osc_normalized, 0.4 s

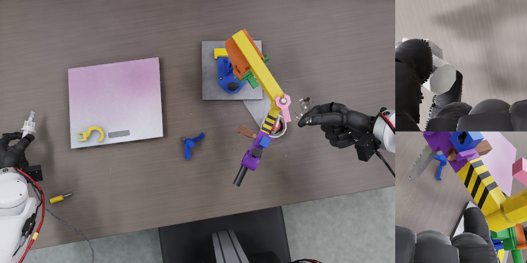R 389 -192 283, 37 93 0, -5 2 100, 45, tips 1 -113 200, 6 -175 196, -3 -123 118, 10 -123 107, 23 -120 99. L 501 499 59, 76 -51 -40, 11 70 -70, 17, tips -17 127 194, -18 153 192, -27 122 116, -12 121 111, 6 120 104. Camera 347 50 1167, 8 -1 -100, -16 -99 0

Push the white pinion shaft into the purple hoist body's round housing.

[0.026, 0.174, -0.212, 0.000, 0.000, 0.000, 0.15, 0.017, -0.017, -0.006, 0.012, 0.018, -0.007, 0.000, 0.000, 0.000, 0.000, 0.000, 0.000, 0.000, 0.000, 0.000, 0.002, -0.003, 0.000, 0.000, 0.000, 0.000, 1.00, 0.000, 0.000, 0.000, 0.000, 0.000, 0.000, 0.000, 0.000, 0.000, 0.000, 0.000, 0.000, 0.000, 0.000, 0.000]
